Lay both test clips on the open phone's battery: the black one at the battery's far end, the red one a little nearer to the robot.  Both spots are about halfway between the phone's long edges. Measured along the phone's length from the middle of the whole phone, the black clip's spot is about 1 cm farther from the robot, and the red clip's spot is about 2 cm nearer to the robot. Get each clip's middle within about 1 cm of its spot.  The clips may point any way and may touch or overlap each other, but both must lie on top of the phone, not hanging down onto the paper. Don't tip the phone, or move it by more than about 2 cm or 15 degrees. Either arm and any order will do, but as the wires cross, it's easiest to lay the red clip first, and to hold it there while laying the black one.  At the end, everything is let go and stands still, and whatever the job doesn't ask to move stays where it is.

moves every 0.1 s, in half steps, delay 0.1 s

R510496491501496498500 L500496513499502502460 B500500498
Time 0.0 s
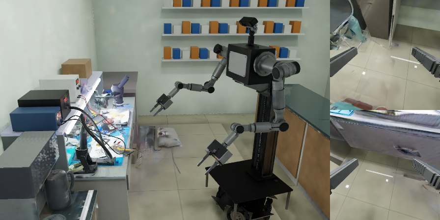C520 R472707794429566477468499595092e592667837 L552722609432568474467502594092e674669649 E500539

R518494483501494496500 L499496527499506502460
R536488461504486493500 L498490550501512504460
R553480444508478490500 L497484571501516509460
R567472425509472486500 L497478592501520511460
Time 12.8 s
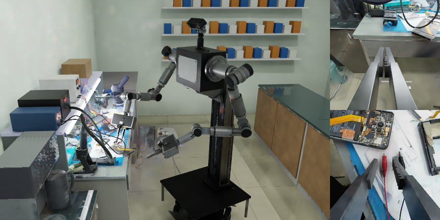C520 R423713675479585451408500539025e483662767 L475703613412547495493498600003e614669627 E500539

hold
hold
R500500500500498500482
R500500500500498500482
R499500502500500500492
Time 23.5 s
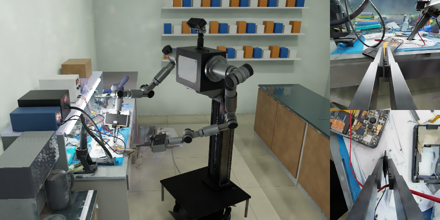C520 R417713677491591459402500522009e469653761 L456704648402517506506500600003e599666651 E500539

hold
hold
hold
R500498500500500500513
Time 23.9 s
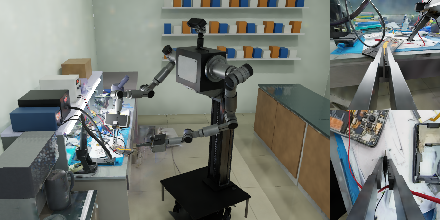C520 R417713677491591460402500522009e470653761 L456704648402517506506500600003e599666651 E500539

R500500500500500500513
R500500500500500500507
hold
hold
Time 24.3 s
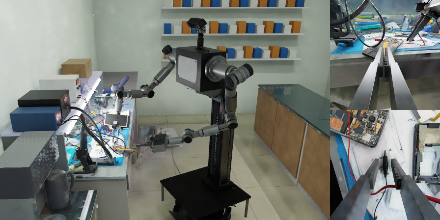C520 R417713677491591460402500522021e470653761 L456704648402517506506500600003e599666651 E500539

hold
R501490498
R501480498
R505464482497500501500
R512454465495502502500
R518460442483506507500
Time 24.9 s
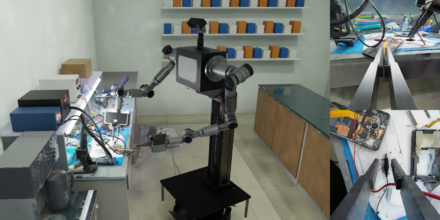C520 R418708675491591459402500522021e470653760 L456704648402517506506500600003e599666651 E500539

R523468424472510510500
R525484416470510509500
R523500415470510509500
R513512425476510507500
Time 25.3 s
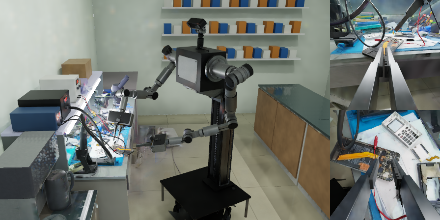C520 R422702658481579442404498529021e477656757 L456704648402517506506500600003e599666651 E500539

R508524439481508506500
R501520460489504503500
R501518478
R501510489
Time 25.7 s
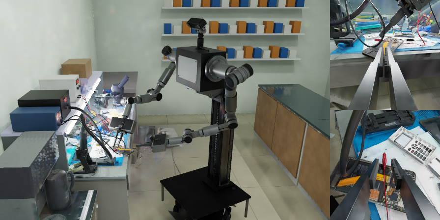C520 R423707647476572435406499534021e484658755 L456704648402517506506500600003e599666651 E500539

hold
hold
hold
R498504492500498500500
R497510485500496500500
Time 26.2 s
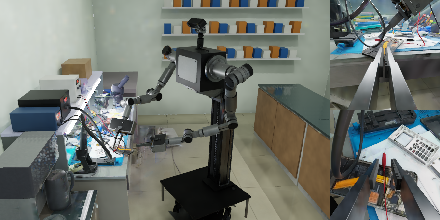C520 R423707646476572435406499534021e483657754 L456704648402517506506500600003e599666651 E500539

R497512485
R497512485501498498500
R497510489
R497506494
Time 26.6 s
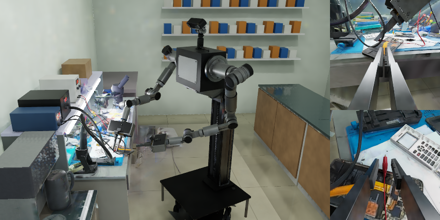C520 R422710643478572435405500532021e481655752 L456704648402517506506500600003e599666651 E500539

R499502497
hold
hold
hold
R500500500498500499486
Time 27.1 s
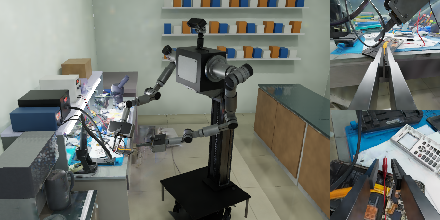C520 R422711643478572435405500532021e481654751 L456704648402517506506500600003e599666651 E500539

R500500500498500499486
R500500500500500500494
hold
hold
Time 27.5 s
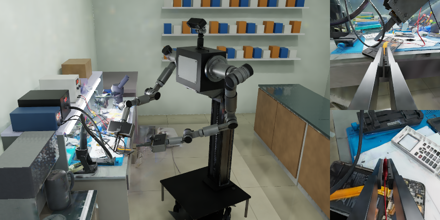C520 R422710642478572434405500531008e481654751 L456704648402517506506500600003e599666651 E500539

hold
R502494505
R504490509
R516484518500490500500
R525480525499482502500
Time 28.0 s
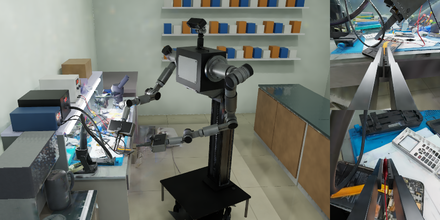C520 R424708643479572433404500529008e481655752 L456704648402517506506500600003e599666651 E500539

R537486529497480501500
R546494529498478499500
R546502520498480499500
R544504510498484499500
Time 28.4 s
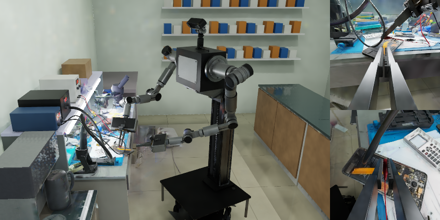C520 R432705649490571430401500514008e483659758 L456704648402517506506500600003e599666651 E500539

R533508502500492500500
R520506497
R508502498
R503500499
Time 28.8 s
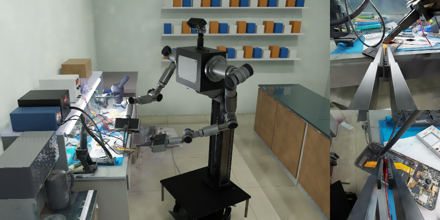C520 R437707650493571430400500509008e485660761 L456704648402517506506500600003e599666651 E500539

hold
hold
R498506495
R499510490
R499510490
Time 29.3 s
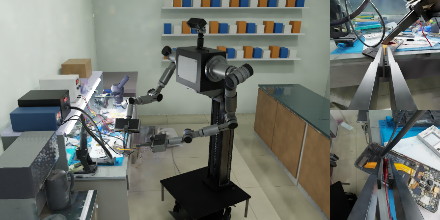C520 R437708649493571429400500509008e485660760 L456704648402517506506500600003e599666651 E500539

R496510491
R497508494498502499500
R500504496
hold
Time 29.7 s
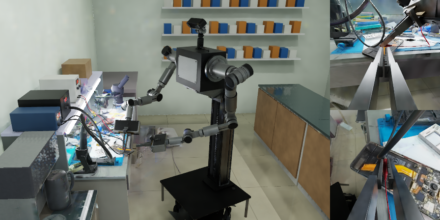C520 R437709647493570429400500510008e484660759 L456704648402517506506500600003e599666651 E500539

hold
hold
hold
R500500500500500500519
R500500500502500501519
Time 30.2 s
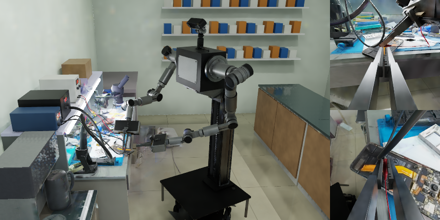C520 R437710647493570429401500510012e485660759 L456704648402517506506500600003e599666651 E500539

R500500500500500500510
hold
hold
hold
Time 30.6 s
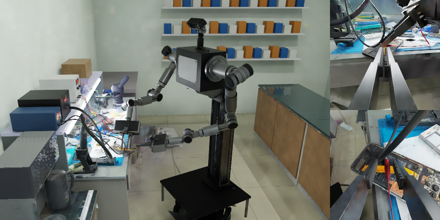C520 R437710647493570429400500510026e485660759 L456704648402517506506500600003e599666651 E500539

R499490506
R498482512
R487472532504500500500
R474464547507502499500
R458470561522508496500
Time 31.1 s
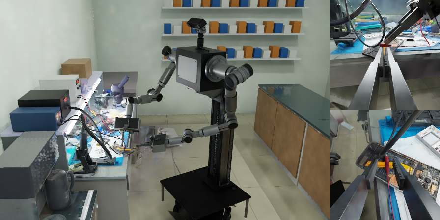C520 R436705652494572431400500509026e483660760 L456704648402517506506500600003e599666651 E500539

R446474571537512495500
R438486573540512497500
R433500573540512494500
R447516560525508495500
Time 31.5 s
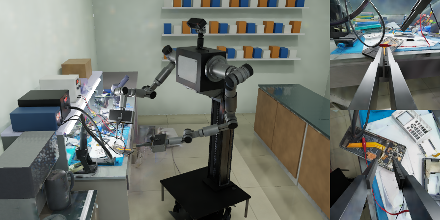C520 R422702669492589455402501520026e472654759 L456704649402517506506500600003e599666651 E500539

R460530549512504499500
R481534531
R492526514
R499514506
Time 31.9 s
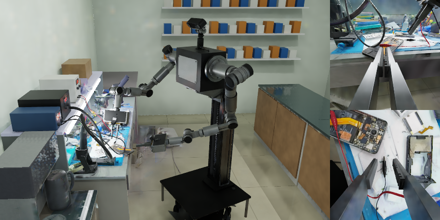C520 R416707676490591461402499522026e467651759 L456704648402517506506500600003e599666651 E500539

hold
hold
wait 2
R500504500500498500500 L480500503
R499508502 L459502505
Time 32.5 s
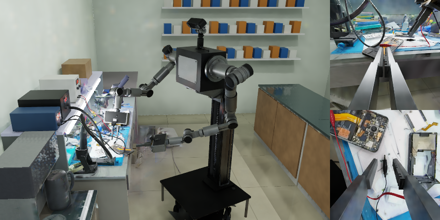C520 R417708676491591460402499521026e468652760 L455704649402518507507499600003e596666651 E500539

R501512503500496500500 L434500508
R503514504 L416500509
R502514505500496500500 L423498508
R501514503 L434496505
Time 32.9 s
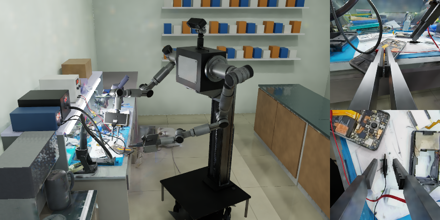C520 R417710676492591460402499519026e468652760 L442705651402518507507500600003e585665652 E500539

R501512503 L459504505
R501510503 L478506502
R499506502 L491508500
R499504502 L497510501
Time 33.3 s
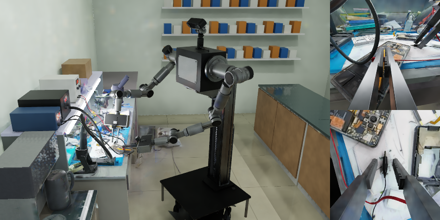C520 R417713677492591460402499518026e468653761 L434707651402518507507499600003e575662651 E500539

L500506500
hold
hold
hold
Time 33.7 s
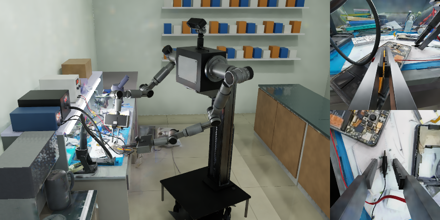C520 R417713677492591460402499518026e468653761 L433707651402517506507500600003e574662651 E500539

R501500498498500499481 L500502500
R501500498498500499481 L500504500
R500500500500500500491
hold
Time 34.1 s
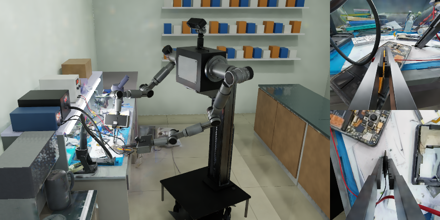C520 R417713677492591460402500518009e468653761 L433707651402517506507500600003e574662651 E500539

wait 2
R499492497500498500500
R499482497500494500500
R504472480500484500500
R507466463500478500500
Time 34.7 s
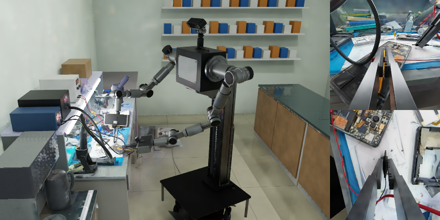C520 R417712676494591460401500514009e467651760 L433707651402517506507500600003e574662651 E500539

R513468443497474501500
R519474431495472502500
R528482427493486501500
R532488429491498500500
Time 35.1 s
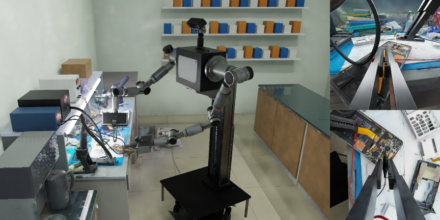C520 R420705664501590457400499496009e464645752 L433707651402517507507500600003e574662651 E500539

R533494438493498501500
R532500449496500500500
R524502465
R517504482
